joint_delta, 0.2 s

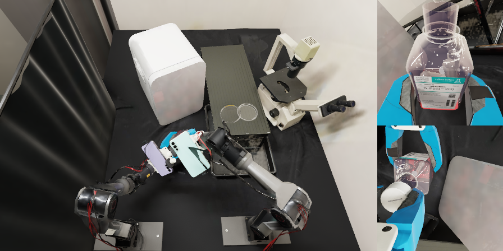R joints 45 85 -84 -7 62 58, 325 -11 217, 47 28 -84, 71 45 54, 40. L joints -10 91 -17 35 -55 158, 373 39 114, 70 -64 -30, -68 -50 -54, 79. Camera -93 9 1052, 51 -1 -86, -4 -100 -1

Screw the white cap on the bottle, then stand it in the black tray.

R510505506493490513494 L500500500500500500460
